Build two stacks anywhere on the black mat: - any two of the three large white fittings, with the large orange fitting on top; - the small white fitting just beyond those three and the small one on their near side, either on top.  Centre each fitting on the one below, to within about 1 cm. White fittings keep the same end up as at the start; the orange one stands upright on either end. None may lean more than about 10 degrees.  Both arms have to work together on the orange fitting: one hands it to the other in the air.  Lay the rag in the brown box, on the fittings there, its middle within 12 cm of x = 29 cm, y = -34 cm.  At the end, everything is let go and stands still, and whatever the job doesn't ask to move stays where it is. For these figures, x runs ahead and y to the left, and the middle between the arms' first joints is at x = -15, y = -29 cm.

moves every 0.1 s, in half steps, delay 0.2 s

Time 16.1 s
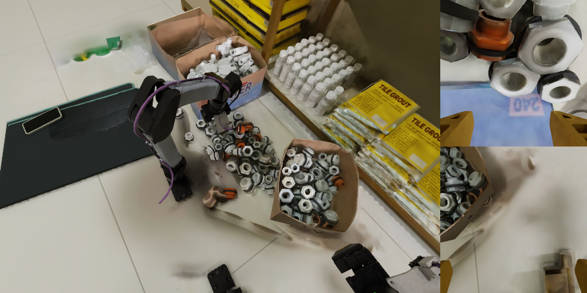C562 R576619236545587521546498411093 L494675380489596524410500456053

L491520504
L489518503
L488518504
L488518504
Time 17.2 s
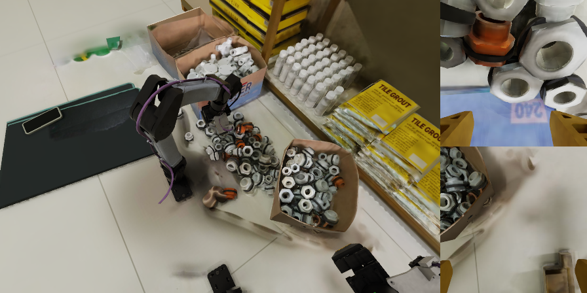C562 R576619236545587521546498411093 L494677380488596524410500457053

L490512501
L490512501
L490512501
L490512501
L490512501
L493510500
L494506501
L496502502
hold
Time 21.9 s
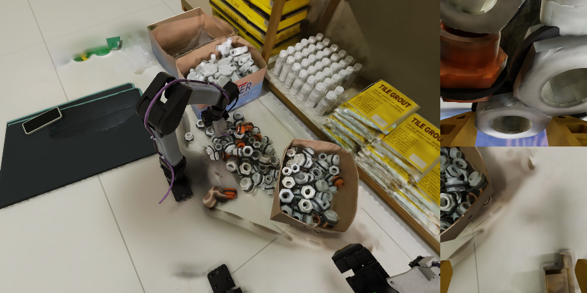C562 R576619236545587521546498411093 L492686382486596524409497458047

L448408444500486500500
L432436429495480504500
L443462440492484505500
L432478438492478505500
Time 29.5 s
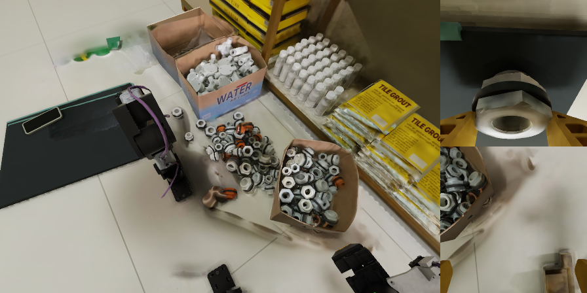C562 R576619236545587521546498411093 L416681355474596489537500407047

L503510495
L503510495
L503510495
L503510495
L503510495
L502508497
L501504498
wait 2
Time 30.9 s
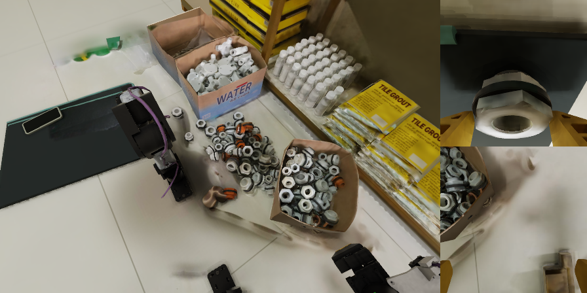C562 R576619236545587521546498411093 L417682355474596489537499407058

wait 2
L504472500
L509444501
L538416503500512496500
L571398504504524490500
L598418495501530487500
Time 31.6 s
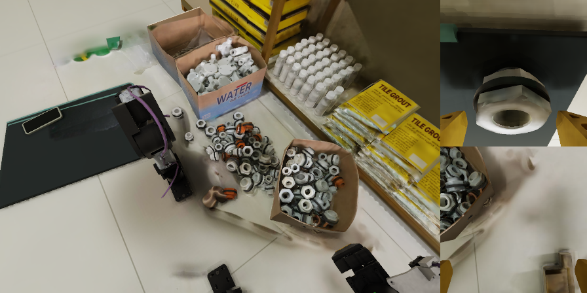C562 R576619236545587521546498411093 L417679355474596489537499407063

L612448483499530483500
L614474477496526481500
L582482478496514483500
L580488477496512483495
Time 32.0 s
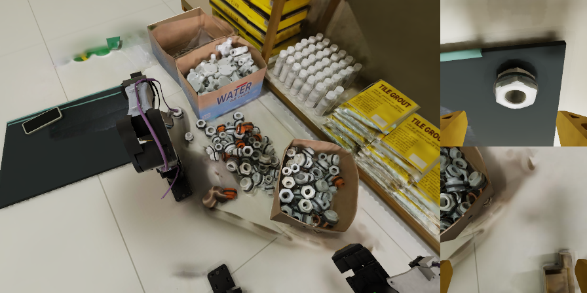C562 R576619236545587521546498411093 L428668358474597496519502402063

L588492477499514483495
L604492481500520481500
L579494476498512485500
L575496474498508485500
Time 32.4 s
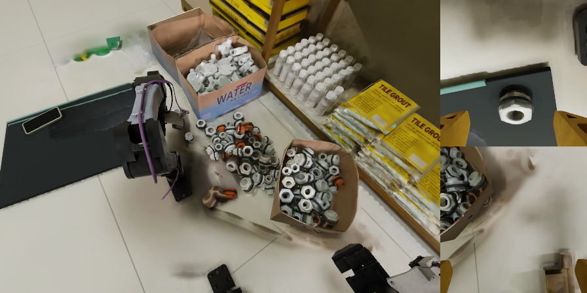C562 R576619236545587521546498411093 L440667358479598500506502400059

L583496474498512485500
L600496476499518483500
L575494474497510486500
L572496477495508485495
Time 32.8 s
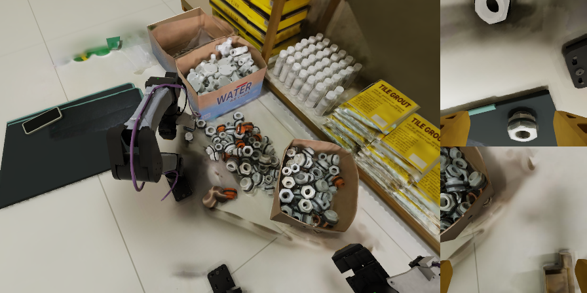C562 R576619236545587521546498411093 L452667358484599504494503400059

L576494481495510485495
L594494486496518483495
L573492489497510486500
L573490508501510484500
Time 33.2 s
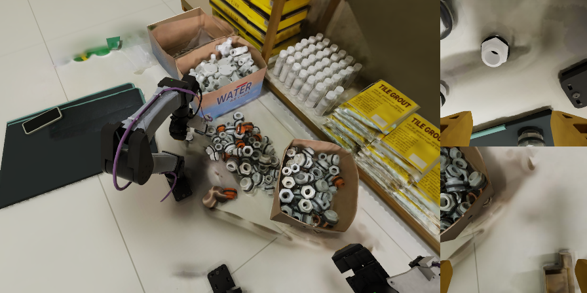C562 R576619236545587521546498411093 L463667357489599506483504402054

L580488527505512482500
L598490540508520479500
L580488534507514481500
L572496543508512479500
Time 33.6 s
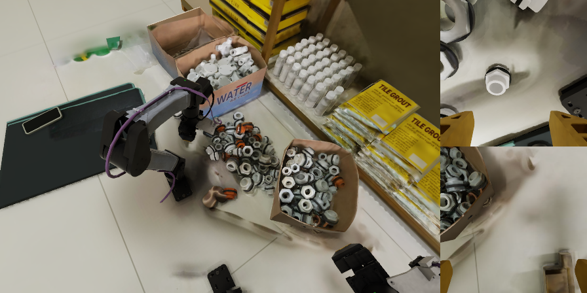C562 R576619236545587521546498411093 L472669357491600504473501404053

L569502548507512481500
L571508552507516481500
L569504548507518481500
L556504538509514482500
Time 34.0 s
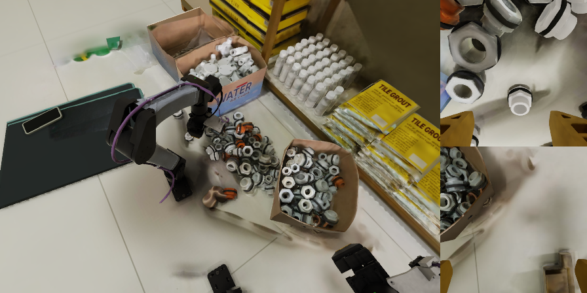C562 R576619236545587521546498411093 L480672362495600505467503406053

L547506527508512484500
L539508517507508485500
L532512509503506488500
L527516503499506490500
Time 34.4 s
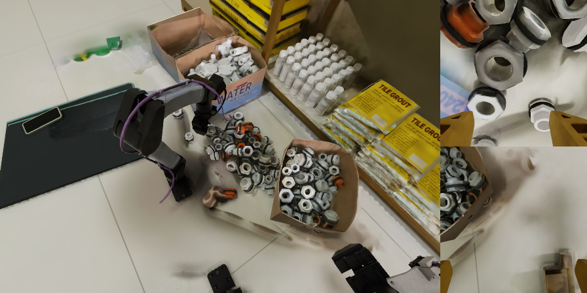C562 R576619236545587521546498411093 L484674368499600508463507407053

L526516500498506492500
L524516499498506492500
L524516499500504493500
L523510498500504493500
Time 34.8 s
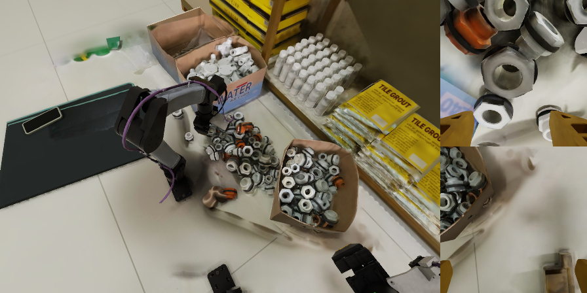C562 R576619236545587521546498411093 L486677369500600509463508407053

L521506497498504492500
L521500497498504492500
L519500496498504492500
L519500493497504493500
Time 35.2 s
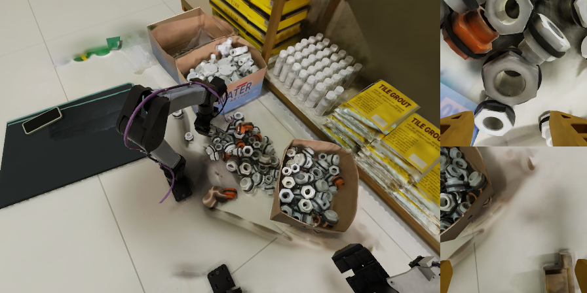C562 R576619236545587521546498411093 L486679370500600509463509408053

L519500493497504493500
L517500492497504493500
L517500492497504493500
L517498492497504493500
L517498492497504493500
L517498492497504493500
L517498492497504493500
L517498492497504493500
L516498493499504494500
L512498496
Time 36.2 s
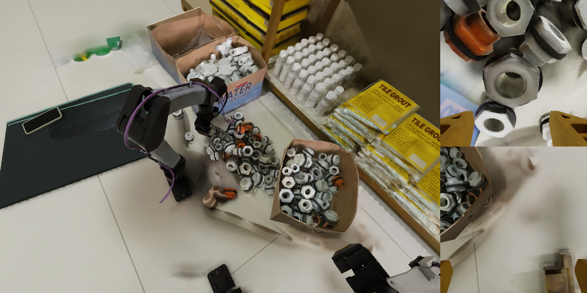C562 R576619236545587521546498411093 L487679370501600509462509408053

L507498500
L504498500
L504498500
L503498502
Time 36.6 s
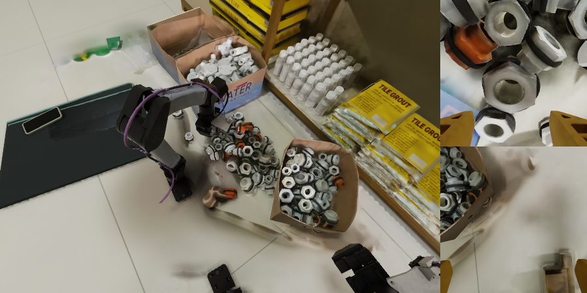C562 R576619236545587521546498411093 L488679369503600508461509408053

L503498502
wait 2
L503498502
hold
L503512502497500501500
L504522500492500502500
L504524500492500502500
L503524502494500501500
L502518504
L502520501497500501500
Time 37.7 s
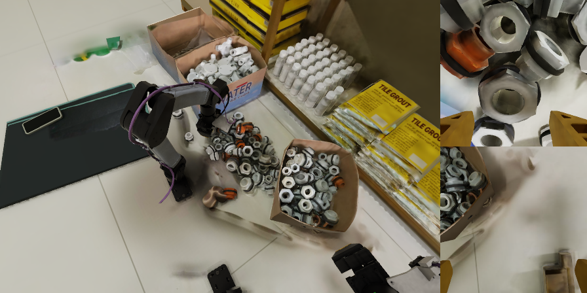C562 R576619236545587521546498411093 L489682369502600505461505408053

L500522500
L500522500
L500518500
L498516499
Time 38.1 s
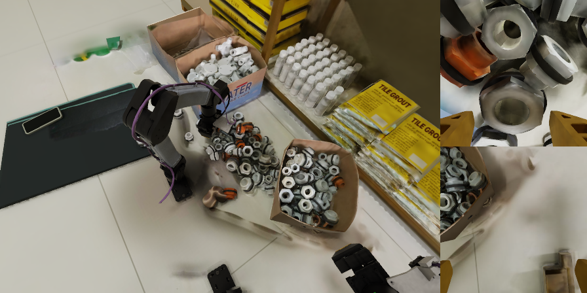C562 R576619236545587521546498411093 L489684369502600504461505408053

L498516499
L497514498
L498510496
L498506496
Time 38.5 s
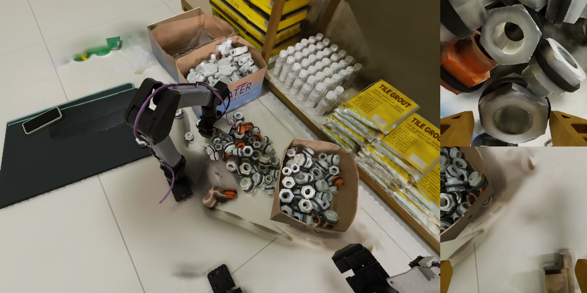C562 R576619236545587521546498411093 L490686370502600504461505408053

L498506496
L498506496
L498506496
L496506495
L496506495
L496506495
L496506495
L496506495
L496504495
L498502496
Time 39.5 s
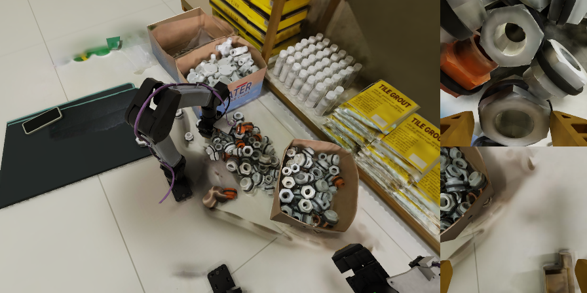C562 R576619236545587521546498411093 L490687370503600504461505408053

L498502499
hold
L498502499499500502495
L498500499500500500495
L498500499500500500490
L498500499500500500490
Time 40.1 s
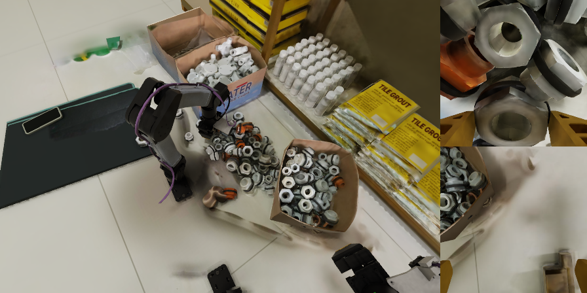C562 R576619236545587521546498411093 L489687369502600504461504408049

L500498500500500500490
L500498500500500500490
L500498500500500500495
L500498500500500500495
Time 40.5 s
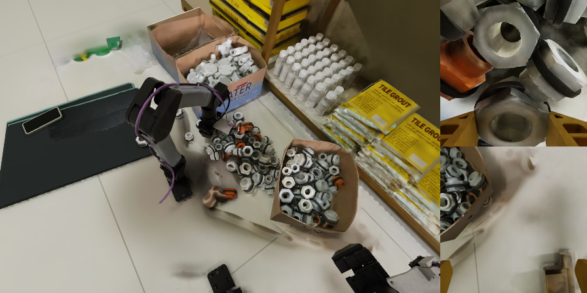C562 R576619236545587521546498411093 L489687369502600504461504408043

L498476499500500500495
L495454497500498500505
L485416493509500501500
L475380491519500500500
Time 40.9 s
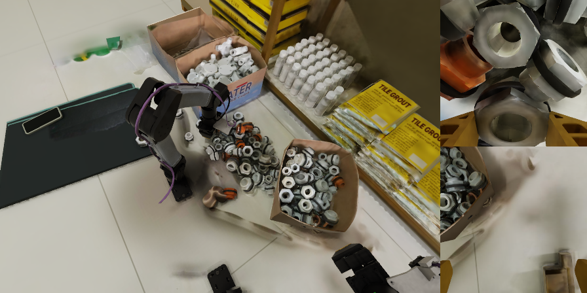C562 R576619236545587521546498411093 L489687369502600503461504408043

L443366478531496500500
L414374465535492505500
L394410459528484508500
L384446460517476511500
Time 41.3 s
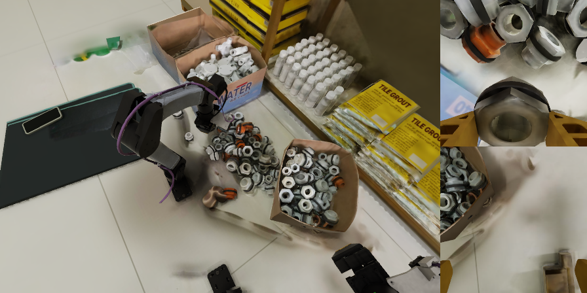C562 R576619236545587521546498411093 L487671368507599515461517409043

L382474461507472511500
L414488472503480511500
L421488476503478507500
L417490478502472501500
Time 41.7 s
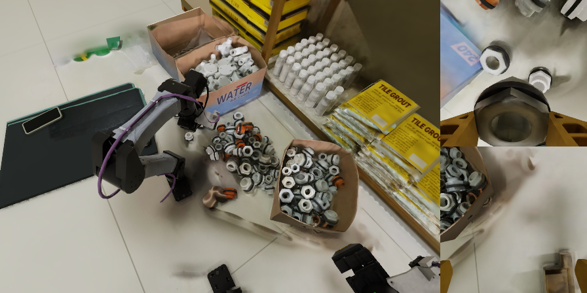C562 R576619236545587521546498411093 L473661364505596528473528408043

L418490479503470499500
L420490478499468494500
L422494477496468491500
L442496480495474492500
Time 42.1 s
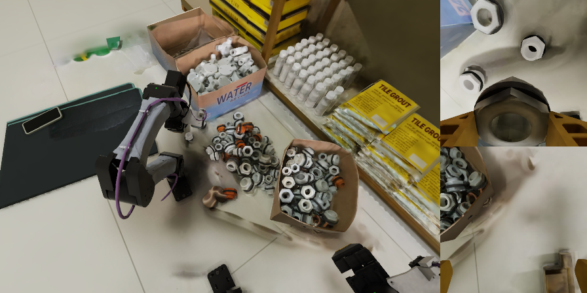C562 R576619236545587521546498411093 L460660362500595531489531405043

L443494481494476491500
L442492483493474489500
L449490484494474491500
L445486489493476493500
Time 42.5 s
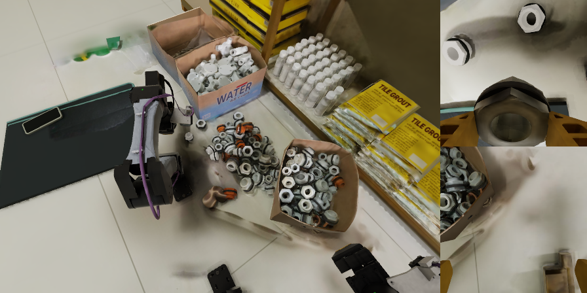C562 R576619236545587521546498411093 L448660359498596528508528404043

L442480492491474492500
L445478494494474494500
L442480492489474495500
L436484488484474495500
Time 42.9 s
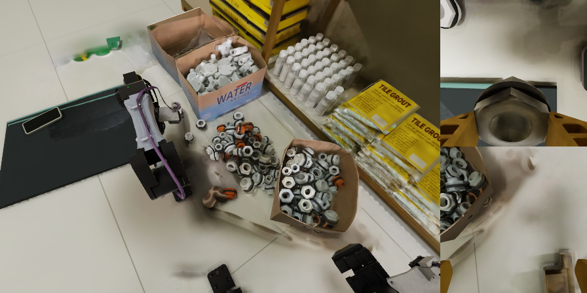C562 R576619236545587521546498411093 L437661357498598522527521406043

L441480489486476496500
L439488485484476499500
L443496481483480501500
L440496479482478503500
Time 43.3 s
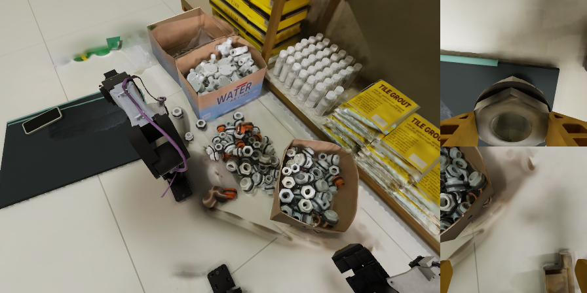C562 R576619236545587521546498411093 L428661357500599514540513409043

L451494481483482504500
L467502484488488504500
L477506488494492506500
L480510487496492507500
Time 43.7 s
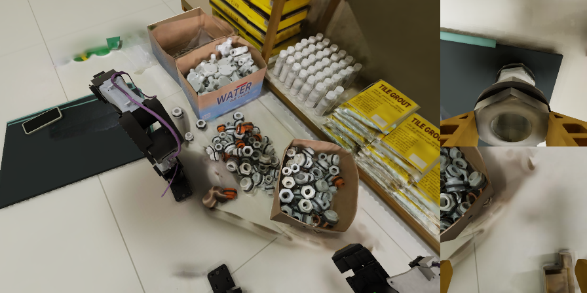C562 R576619236545587521546498411093 L421663356501600507548505413043

L480514490496492507500
L481518488497494505500
L482518491497494505500
L482518491497492505500
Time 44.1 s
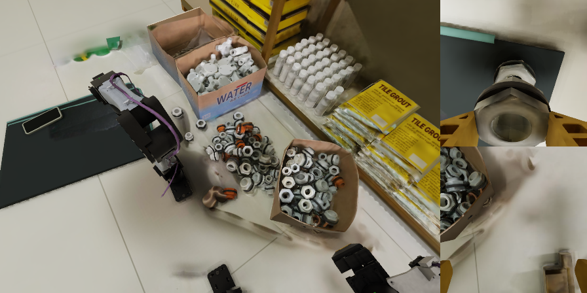C562 R576619236545587521546498411093 L420664356501600506550504413043

L483516494497494505500
L484512492497494505500
L484506492497494505500
L485502490497494505500
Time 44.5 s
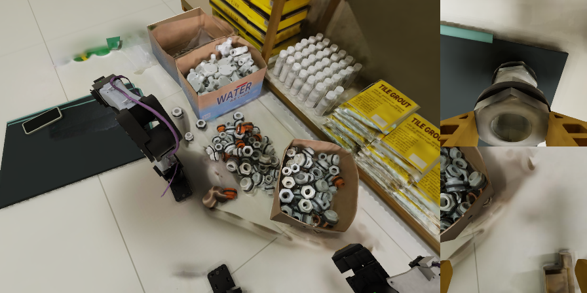C562 R576619236545587521546498411093 L419667356501600505550504414043

L486500491497494505500
L488500490497494505500
L488500490497494505500
L489500488497496505500
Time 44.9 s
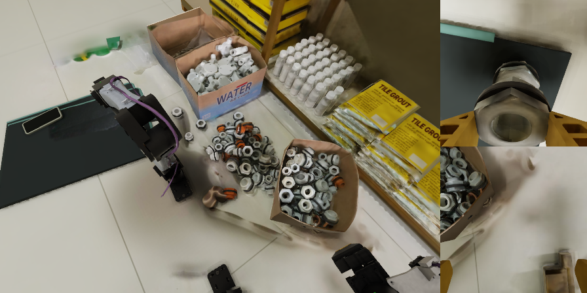C562 R576619236545587521546498411093 L419668356500600506551505414043

L489500488497496505500
L489500488497496505500
L489498491497496505500
L489498491497496505500
L489498491497496505500
L489498491497496505500
L489498491497496505500
L489498491497496505500
L493498493
L496498495
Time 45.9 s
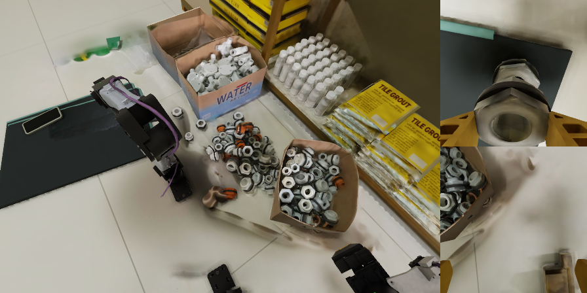C562 R576619236545587521546498411093 L418668355499600505551504414043

L498498496
hold
hold
L498508499
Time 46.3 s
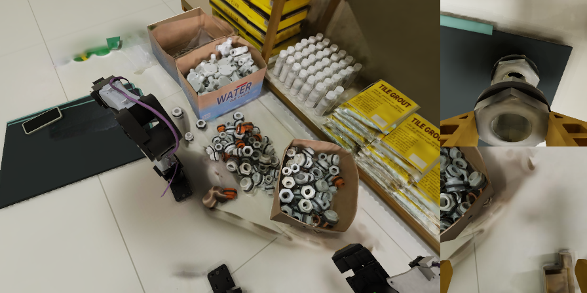C562 R576619236545587521546498411093 L417668355498600504552504414043

L500516500
L500518500
L499516502
L498516503
L498514503
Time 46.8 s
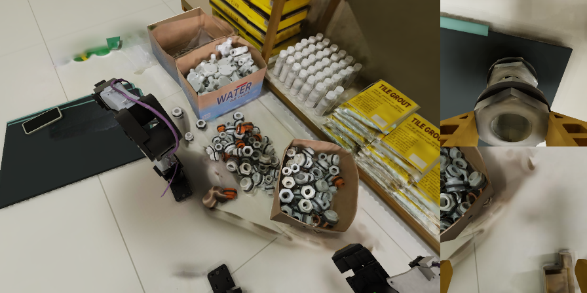C562 R576619236545587521546498411093 L418670354499600503552504414043

L498514503
L497514505
L498510503
L498506503
